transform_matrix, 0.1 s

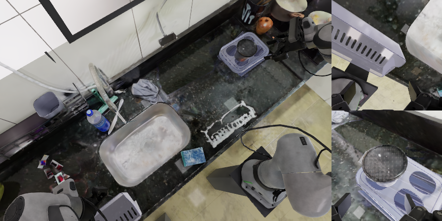R 428 -723 174, 53 40 -75, 58 -81 -1, 88. L 300 291 208, -29 -20 -94, 57 -82 0, 88. Camera 254 44 1027, 25 -19 -95, -61 -80 0
right matrix: 0.610 0.585 0.534 0.428 0.431 -0.811 0.396 -0.723 0.665 -0.011 -0.747 0.174; gripper: 0.088
left matrix: 0.768 0.573 -0.286 0.300 0.536 -0.820 -0.201 0.291 -0.350 0.001 -0.937 0.208; gripper: 0.088

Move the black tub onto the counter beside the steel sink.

right matrix: 0.611 0.577 0.543 0.436 0.427 -0.817 0.387 -0.722 0.667 -0.005 -0.745 0.166
left matrix: 0.768 0.573 -0.286 0.300 0.537 -0.819 -0.202 0.291 -0.350 0.002 -0.937 0.208
